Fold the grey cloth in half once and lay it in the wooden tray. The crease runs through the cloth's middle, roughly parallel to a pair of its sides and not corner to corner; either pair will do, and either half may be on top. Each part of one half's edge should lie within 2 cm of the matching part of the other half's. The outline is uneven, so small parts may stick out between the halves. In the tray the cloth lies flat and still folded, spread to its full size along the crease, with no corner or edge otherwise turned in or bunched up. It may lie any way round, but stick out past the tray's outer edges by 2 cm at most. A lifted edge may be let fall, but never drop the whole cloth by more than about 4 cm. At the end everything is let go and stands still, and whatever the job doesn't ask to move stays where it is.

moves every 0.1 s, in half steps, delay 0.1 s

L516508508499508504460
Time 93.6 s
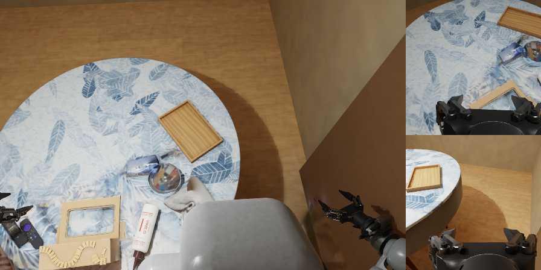C563 R602770326465560572591502542090e576746202 L351732311524583550590501455089e369675194

L535516514499516508460
L566528529498530512463
L587540536497540516483
L611550546495552521493
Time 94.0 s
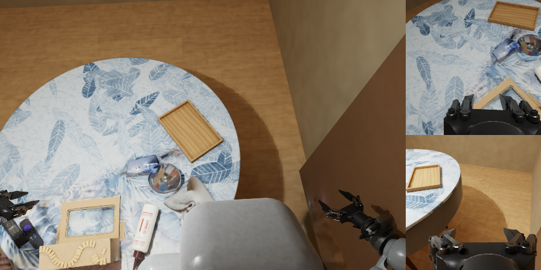C563 R602770326465560572591502542090e576746202 L359736315525585546582507443046e367676198

L623554548496558524500
L633556551496560524500e462522588
L631556549495558526500e463526604
L636554546496558524500
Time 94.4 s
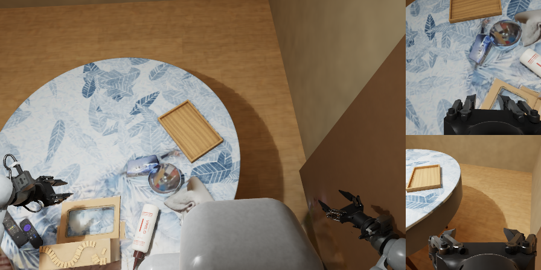C563 R602770326465560572591502542090e576746202 L382747325524591533550518415042e360677214

L632556541495558521500
L631560532495554521500
L631560525495552521500
L632562515495552521500
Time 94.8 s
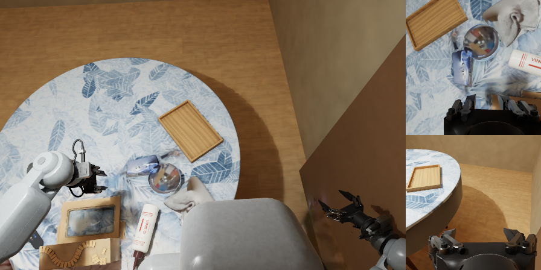C563 R602770326465560572591502542090e576746202 L408759334518596522510521403042e356681241

L630562510495550520500
L630564502494546519500e537494658
L629566499494544519500e556484665
L624564496497542520500
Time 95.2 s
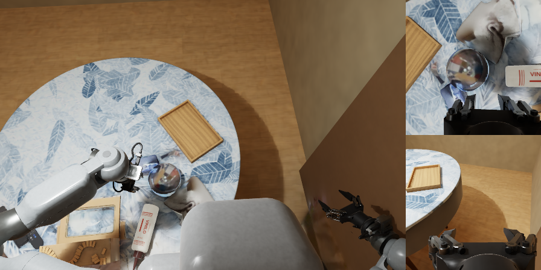C563 R602770326465560572591502542090e576746202 L436772337510599514473516405042e362684272

L625566492498540518500
L627568486496540518500
L623570485496540518500e633508636
L612564487496536518500e637504614
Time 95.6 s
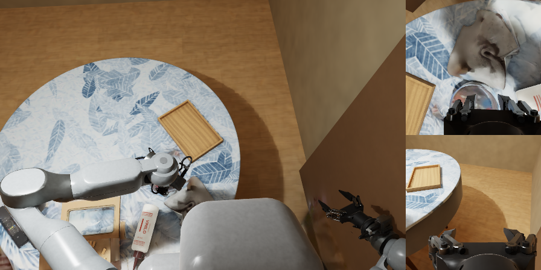C563 R602770326465560572591502542090e576746202 L462785335501599511444509418042e381686303

L599556494497532516500
L577542499498524512500
L554534497499516510500e585500542
L525518500500508506500e545492522
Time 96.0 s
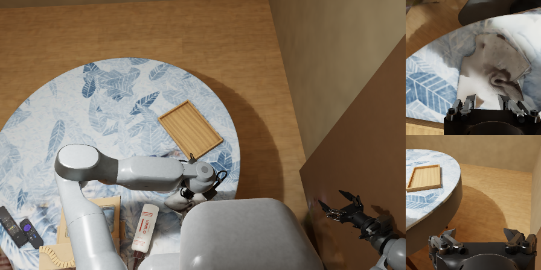C563 R602770326465560572591502542090e576746202 L482795333493599509427502431042e405688320

L505504504
L496500505
hold
hold
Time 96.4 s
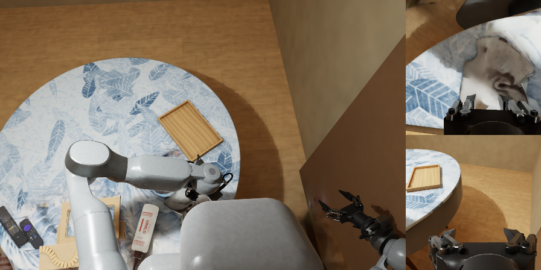C563 R602770326465560572591502542090e576746202 L484796333492599510426500433042e410687322

hold
L497516503
L497532503
L496554501
L496564501
L496560501
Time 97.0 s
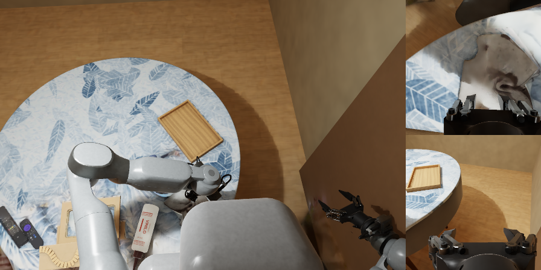C563 R602770326465560572591502542090e576746202 L483804334492599510426501433042e411691322

L497548503e516510503
L499534504e515496507
L496524505
L499518504
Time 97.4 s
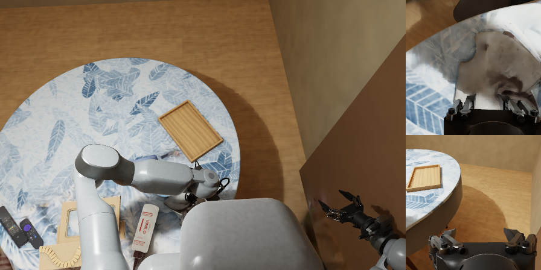C563 R602770326465560572591502542090e576746202 L482813335491599510426500433042e414694322

L500518500
L501512498
L501506498e507490504
Le505488504
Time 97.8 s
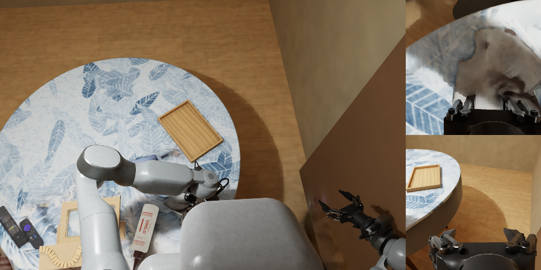C563 R602770326465560572591502542090e576746202 L482815335492599510426500433042e414695322

hold
hold
hold
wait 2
L502500501501498498460
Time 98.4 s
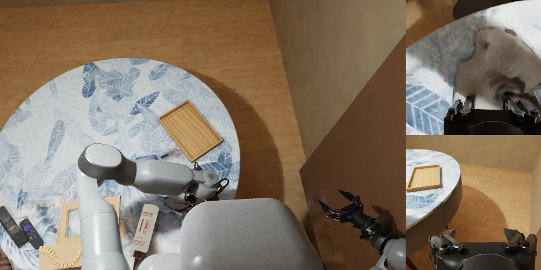C563 R602770326465560572591502542090e576746202 L482815335492599510426500433042e415694323

L502500501501498498460
L501500498498500499467
L501500498498500499467
L500500500500500500467
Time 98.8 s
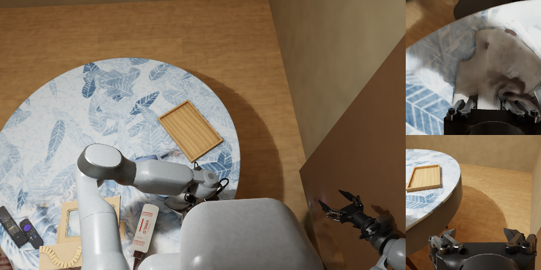C563 R602770326465560572591502542090e576746202 L482816335492599510426501433034e415694323

hold
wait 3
L500482500
L500464500
L499446502
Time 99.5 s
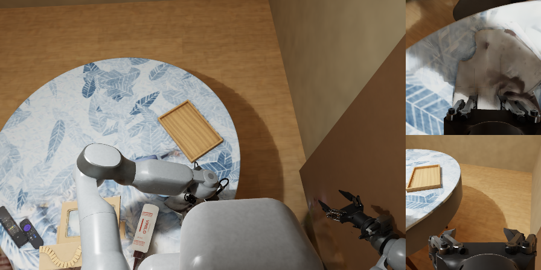C563 R602770326465560572591502542090e576746202 L482814335492599509426500433034e414692323

L500438500
L499418497e487436502
L497400497e482426498
L496392507
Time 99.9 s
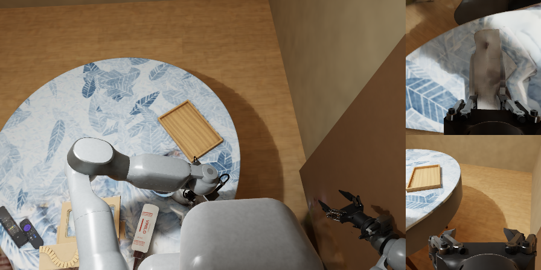C563 R602770326465560572591502542090e576746202 L481799334492599509426500433034e411683323

L497396509
L503420541506502494490
L508444570510504491490
L507474604510502489490
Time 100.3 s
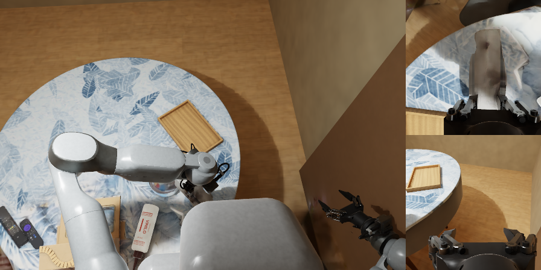C563 R602770326465560572591502542090e576746202 L481782338494599511425503434034e407672321

L511490630513502486490
L507498640513502486490
L508500638513502486490
L510500639513502486490
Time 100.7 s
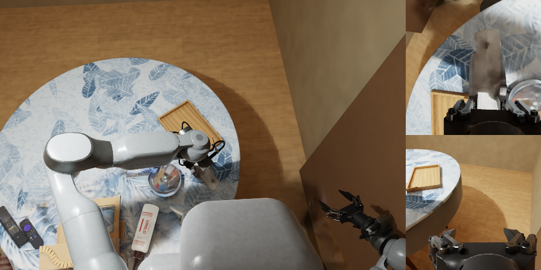C563 R602770326465560572591502542090e576746202 L484779363505598519423516438034e405672320

L509500636513502487490
L508500638513502486490
L507500640513502486490
L504502637511500487490
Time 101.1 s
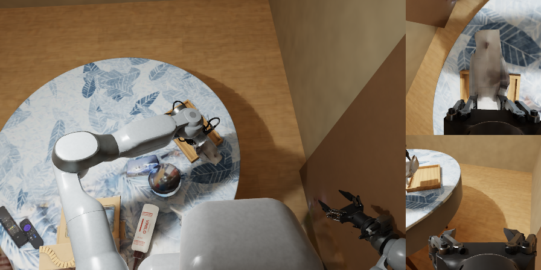C563 R602770326465560572591502542090e576746202 L487780390516595527423530443034e409676322

L505502635511500487490
L496506619510500491490
L488510604508498494490
L484516592505498497490
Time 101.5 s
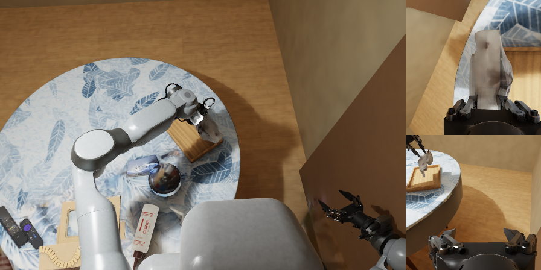C563 R602770326465560572591502542090e576746202 L489781414525591533425539447034e417682325

L480522584503496497490
L473530561504496495490
L468538538506496494490
L468542508507498492490
